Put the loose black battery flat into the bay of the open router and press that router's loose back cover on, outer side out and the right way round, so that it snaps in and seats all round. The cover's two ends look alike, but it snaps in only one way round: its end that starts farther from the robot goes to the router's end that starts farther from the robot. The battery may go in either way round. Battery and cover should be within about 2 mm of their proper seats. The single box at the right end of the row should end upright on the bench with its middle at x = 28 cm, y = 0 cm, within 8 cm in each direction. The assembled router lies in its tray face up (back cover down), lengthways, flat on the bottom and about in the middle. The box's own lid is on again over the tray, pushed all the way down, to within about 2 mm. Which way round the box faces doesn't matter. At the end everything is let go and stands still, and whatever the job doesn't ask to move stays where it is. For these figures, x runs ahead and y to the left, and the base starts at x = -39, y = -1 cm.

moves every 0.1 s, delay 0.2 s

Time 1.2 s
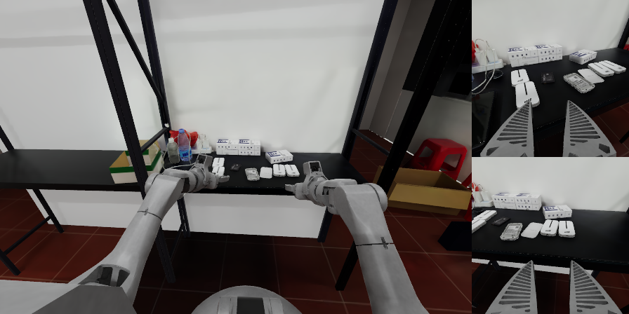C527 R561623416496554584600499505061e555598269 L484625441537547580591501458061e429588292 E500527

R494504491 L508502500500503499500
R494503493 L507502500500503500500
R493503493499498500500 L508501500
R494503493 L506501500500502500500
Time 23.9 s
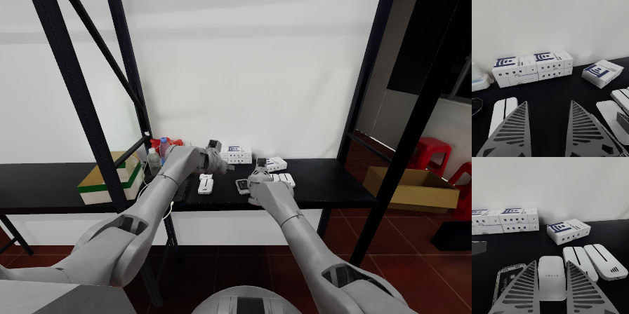C527 R527629440511547587599500488053e538588284 L485621453522556580596500474077e433575309 E500527

R499506503e509501505
R505505504
R502505502
R499505501
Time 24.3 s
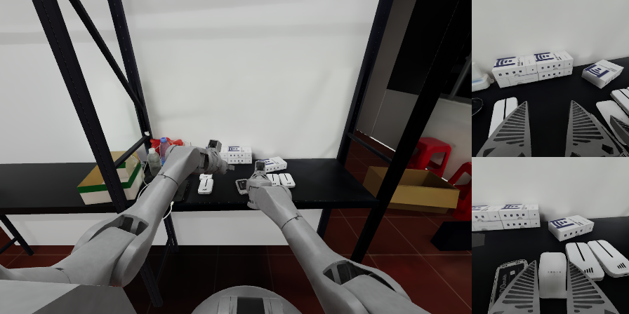C527 R526633441511547588599500488053e540588285 L485621453522556580596500474077e433575309 E500527

R498505502
R498504502
R498501501500499501522e506501502
R497499500500499501522e507502502
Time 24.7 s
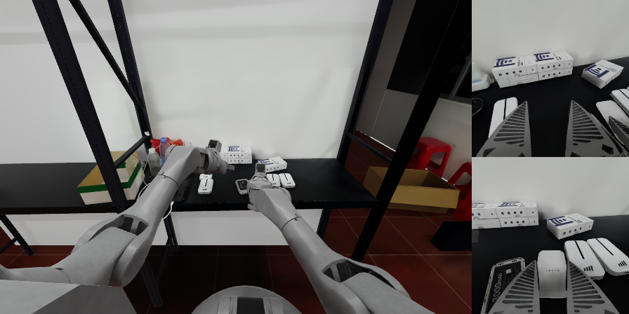C527 R526635442510547587599500488058e541588286 L485621453522556580596500474077e433575309 E500527

R503497501501501499512
R501497501
R501499501500500500491
R502499501500500500494
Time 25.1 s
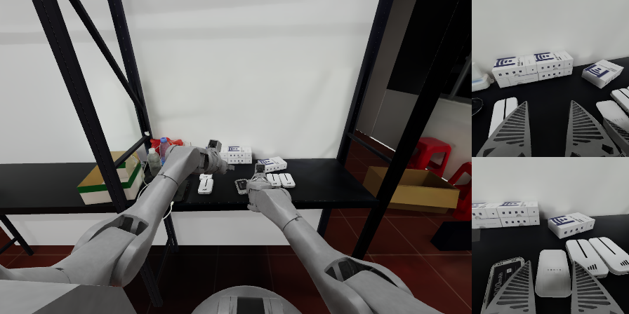C527 R526635442511547588599500488074e542588286 L485621453522556580596500474077e433575309 E500527

R502499500
hold
hold
hold
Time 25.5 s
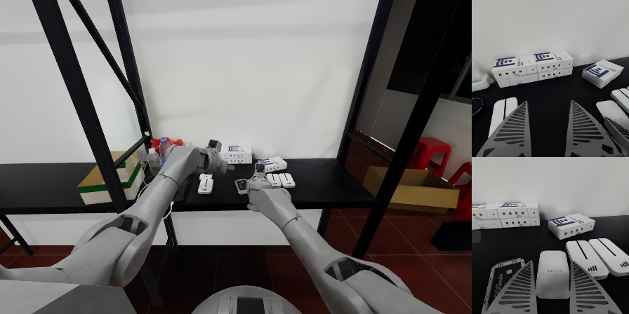C527 R526635442510547588599500488067e542588286 L485621453522556580596500474077e433575309 E500527

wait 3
R502501500
R504501500
R503501500
hold
R499502499
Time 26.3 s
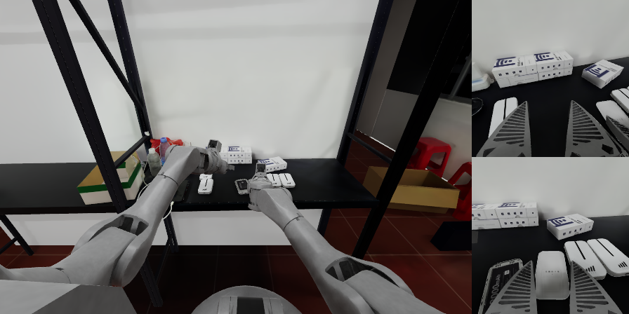C527 R527634442511547588599500488067e542588286 L485621453522556580596500474077e433575309 E500527

R499502499
R499502499
R500502499
hold
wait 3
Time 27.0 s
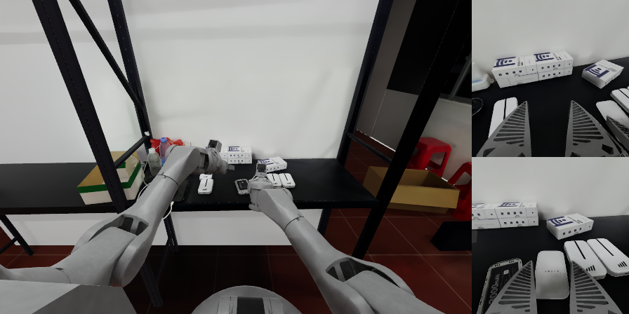C527 R527635442511547588599500488067e542588286 L485621453522556580596500474077e433575309 E500527

hold
R499504500
R499508499
R500508500
R499506500
R499504500
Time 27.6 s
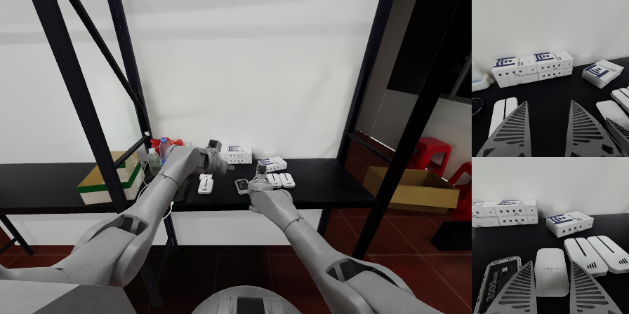C527 R527637442511547588599501488067e542588286 L485621453522556580596500474077e433575309 E500527

R498503499
R498503499500500499494
R499503499500500499494
R498503498499499500488
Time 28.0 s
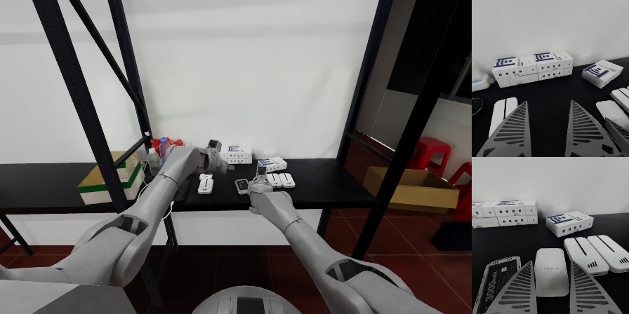C527 R528637442511546588599501487065e542588286 L485621453522556580596500474077e433575309 E500527

R497502498499499500488
R498502498499499500488
R498503498500500500494
R499503499500500500494
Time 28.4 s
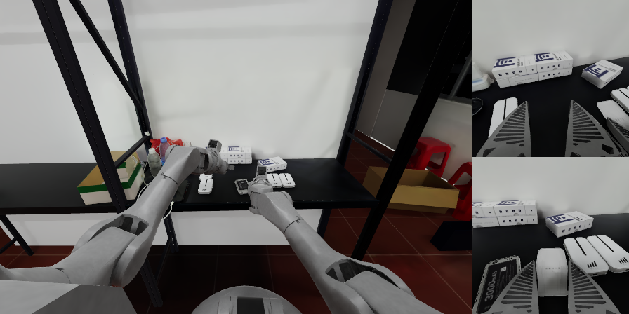C527 R527637442510547588599501488058e542588286 L485621453522556580596500474077e433575309 E500527

R499493499500500499494
R499483499499500499504
R500477500
R500475501e506500503
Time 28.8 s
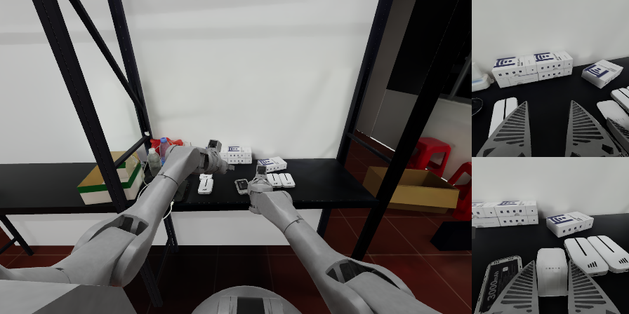C527 R527635442511547588599500488058e542589286 L485621453522556580596500474077e433575308 E500527

R500481499503500505500e508505497 L502499495501498496500
R501486498505501508500 L503497491501497491500
R502495494504501510500 L507499487501497488500
R500495494504501511500 L507499487501497488500
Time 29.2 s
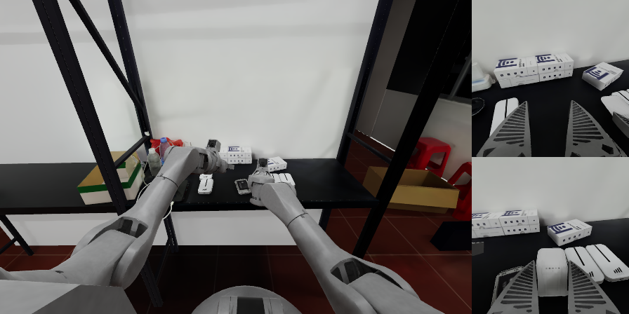C527 R527627441508545589599507487058e544590284 L485619451523554581597494476077e434578306 E500527

R502495494503501511500 L508500486501497488500
R500496493503500511500 L507499487501497489500
R501495494504500511500 L507500487500497489500
R501496494503501511500 L506499487500498488500
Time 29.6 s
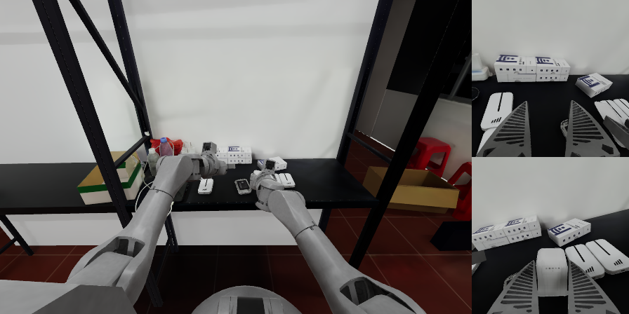C527 R527625439501540592596525488058e545594278 L487617446528548583595477480077e435585298 E500527

R501495494503501511500 L506499487500498488500
R500494494503500512500 L507498487500498488500
R500495494502500512500 L508498487500498488500
R501495494502500511500 L507498487500498488500
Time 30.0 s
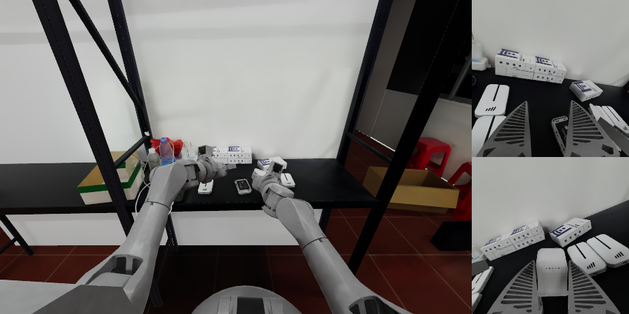C527 R527623437495536593591540489058e546596273 L488616442533543584592464483077e437590292 E500527

R500495494503500511500 L507498487500498488500
R500495494503500512500 L507498487500498488500
R500495493502500512500 L507497487500499487500
R501494494501500511500 L507497488500499487500
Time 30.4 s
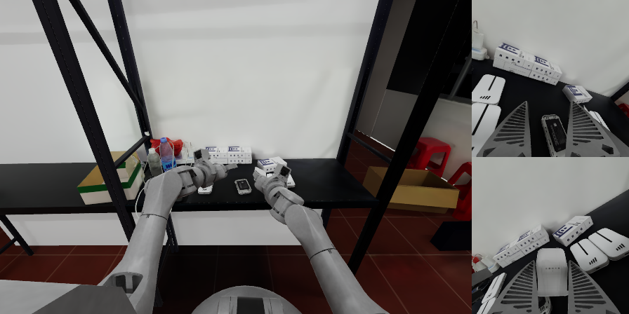C527 R527621434489531594583555492058e546597269 L490614438537538585585449486077e439594285 E500527

R501494494501499511500 L506497488500499488500
R500494494502499512500 L506497487500499488500
R499496493501499511500 L506497488499499488500
R500496494501499511500 L506497488499499488500
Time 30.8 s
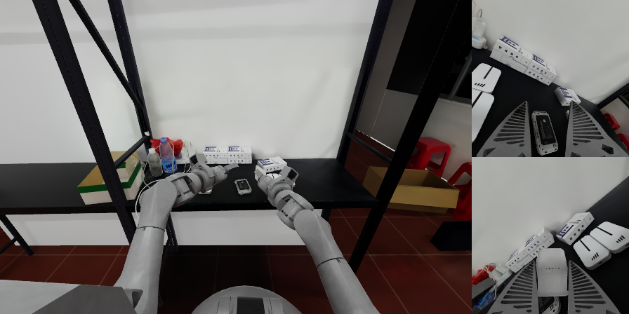C527 R527618432483526595573568494058e546598266 L492612433541532585575435488077e443598279 E500527

R500495494501499512500 L507497487499499488500
R499496494501499512500 L507498486499500487500
R498496494500498511500e505503495 L507498487499500487500
R499496494500498511500e507503496 L506498487499500488500e500504487
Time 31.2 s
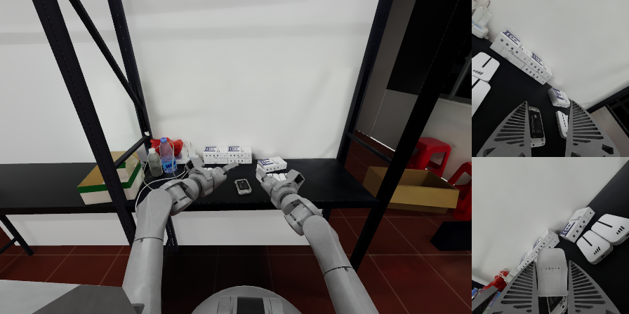C527 R528616430478520595560580497058e547599263 L493610429545525586563423490077e446600274 E500527

R502496494500498510500 L507497487499501488500e497503487
R501496494500498511500 L502500488498500489500
R499496494500498511500 L502499488498500489500
R498497493500497511500 L506498487498501488500
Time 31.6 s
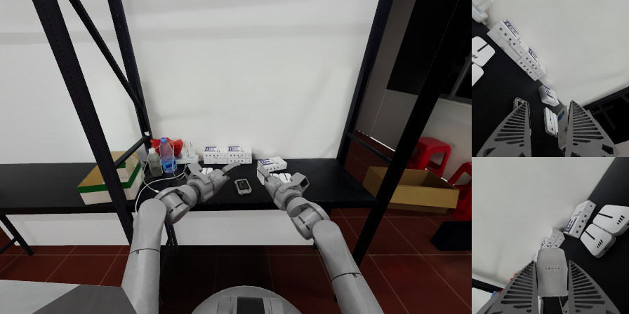C527 R528613427472514595544590500058e548600261 L495608424549518585548413491077e447601268 E500527

R498497493499497511500 L506498487498501488500e497502488
R499498494499497511500 L506497487498501488500e495502488
R498497494499497511500 L502502488497500490500
R498498493499497511500 L502501488498501489500
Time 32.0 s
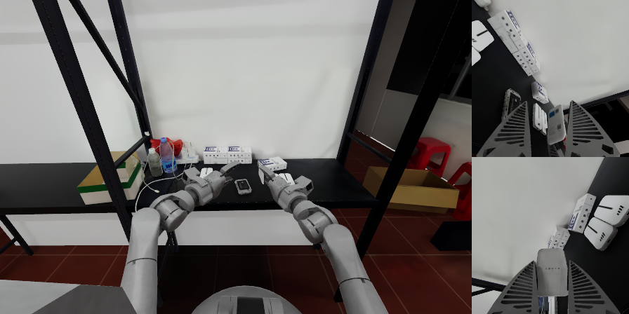C527 R528611425466509594531595502058e548600261 L498605419553512584534406492077e448602265 E500527

R498497493499496511500 L505499487498502488500
R498498494498496511500 L506499487497502488500e495501490
R497497494498496510500 L507498487497502488500e492501490
R495495495499496510500 L502502488497501490500
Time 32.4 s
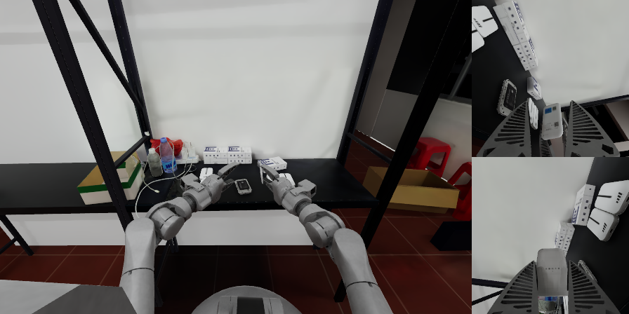C527 R528609422461504592514599502058e549600261 L499603415556506582517402495077e448603262 E500527

R487491496499497509500 L506501493497501490500
R481489498499498506500 L508500497498502491500
R482490499499498504500e499500499 L508500499498502493500e492499501
R482492499e501501498 L507497505499501496500e489499505
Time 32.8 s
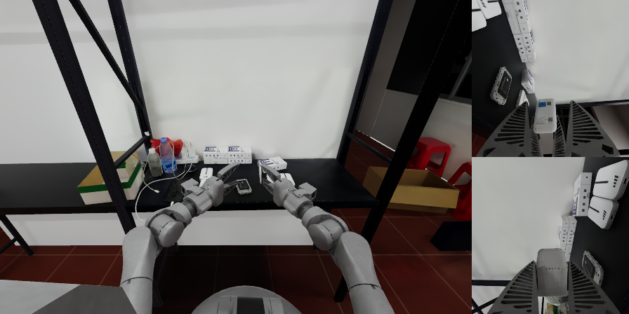C527 R525607421458500591502600501058e549600261 L501603412558501581504400499077e447603260 E500527

R489495501 L504503508
R489495501 L504501509
R490497500 L505499507
R491498500 L504499506
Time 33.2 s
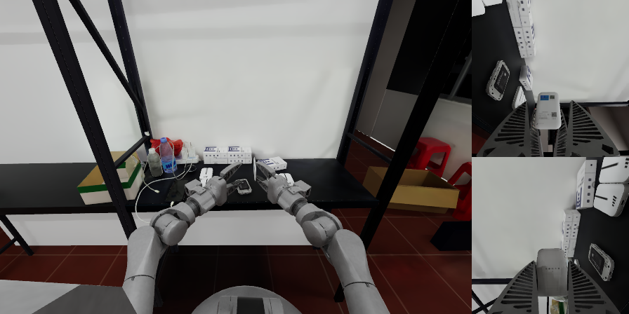C527 R519604420456499590500600501058e548600261 L504603414559500581500400500077e445602262 E500527

R491499500 L504499505e492499504
R491500500e503501498 L504499505e491498504
R492500500e504502498 L500500505
R495500500 L502499505
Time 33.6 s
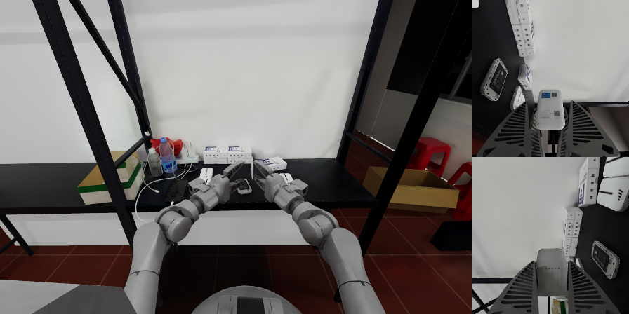C527 R516602421456499590499600501058e547600261 L506603416559501581501400500077e444602264 E500527

R495500500 L502498503
R496501500
R497501500
R497501500
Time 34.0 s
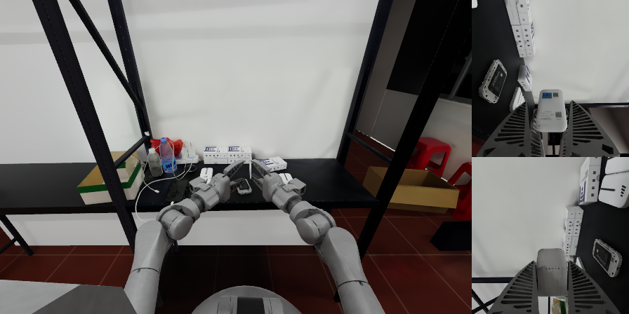C527 R516602421456499590500600501058e547600260 L506603417559500581500400500077e443602265 E500527

R497501500
hold
hold
hold
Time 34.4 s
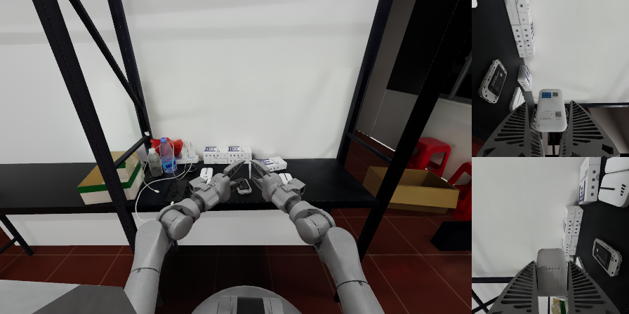C527 R515602421456500590500600500058e547600260 L506603417559500581500400500077e444601267 E500527

hold
L506499509501500499500
L512498517502499499500
L512498517
L509498514
L507499512
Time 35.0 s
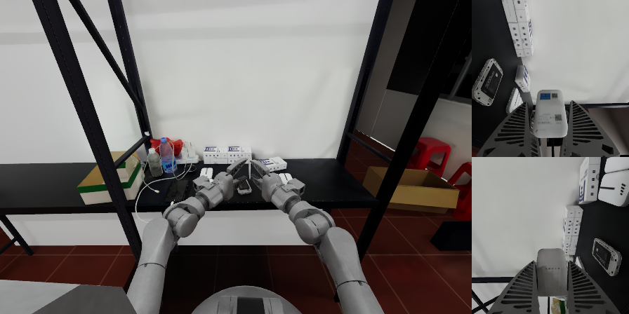C527 R515602421456500590500600500058e547600260 L510602422558498581499400498077e444601270 E500527

L507499511e495496513
Re505502499 L504500507e494497508
Re506502499 L497500503
R502500500 L498500500500500500494
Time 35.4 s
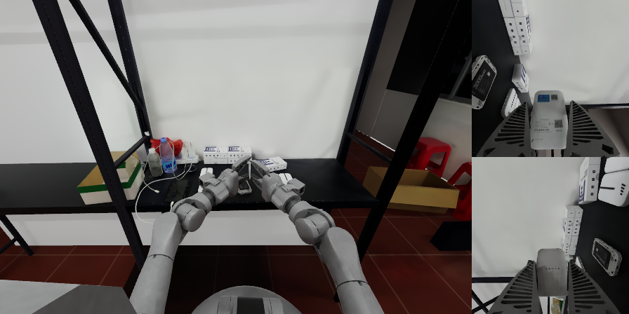C527 R514602421456500590500600500058e547600260 L513602426559498581500400498078e445600274 E500527

L499500500500500500494
L499499500500500500488
L499499500500500500488
L499499500500500500488
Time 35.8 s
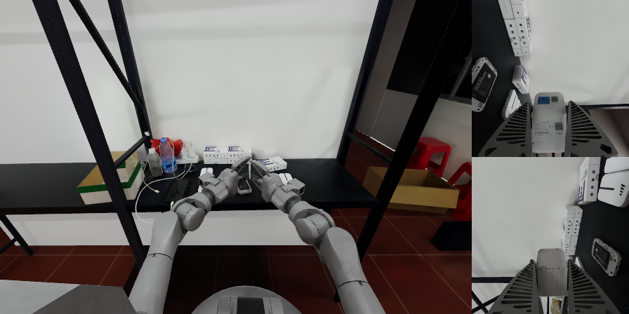C527 R515603421456500590500600500058e548600260 L513602426558499581500400498066e444599274 E500527

L499500500500500500488
L500500500500500500494
L500500500500500500494
R500500500500500500518 L500500500500500500494
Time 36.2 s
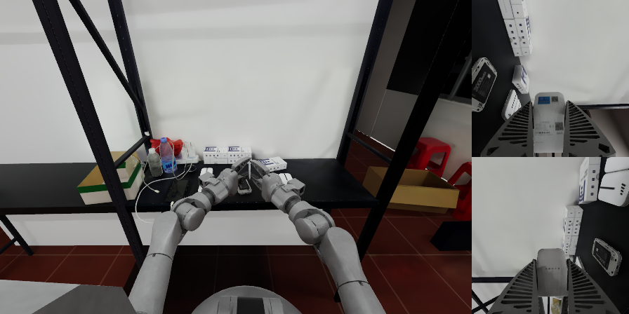C527 R515602421456500590500600500058e549600260 L513602426559499581500400498063e444599274 E500527

R500500500500500500518 L500500500500500500504
R500500500500500500512
hold
hold
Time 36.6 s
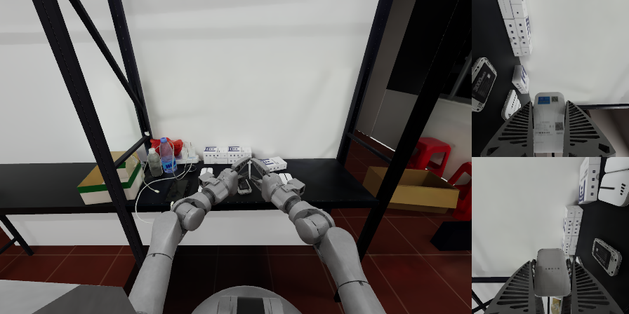C527 R515602421456500590500600500074e549600260 L513602426559499581500400498063e444599274 E500527

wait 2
R507500487
R515500474
R516505479500499500500 L499504502501497507500
R512506489499497500500 L498507503501493514500
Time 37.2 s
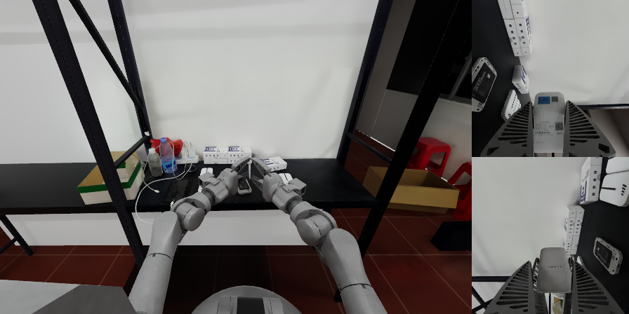C527 R517601416456499590500600501075e550601257 L513602426559499581500400498063e444600274 E500527

R511503495500497500500 L498510502500492516500
R511503497500497499500 L498510502500492516500
R511502497500497500500 L497510502500493517500
R512500498500497500500 L497509502500493516500e501500498
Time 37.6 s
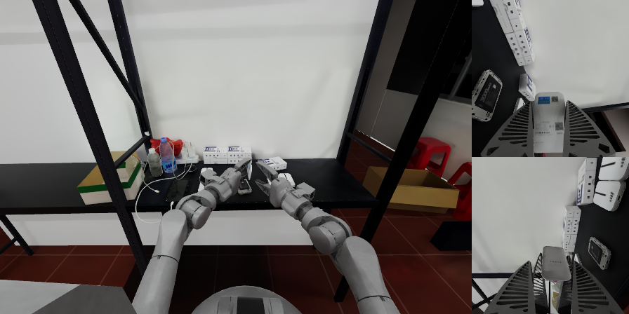C527 R521602412453499588499600501075e554602255 L512605428549509587522403497063e446600272 E500527

R511500498500497499500 L497509503499493517500
R511500498500497499500 L494511503499493518500
R512500498500497500500 L496509503499495517500
R512501498500497500500 L497508503498495517500
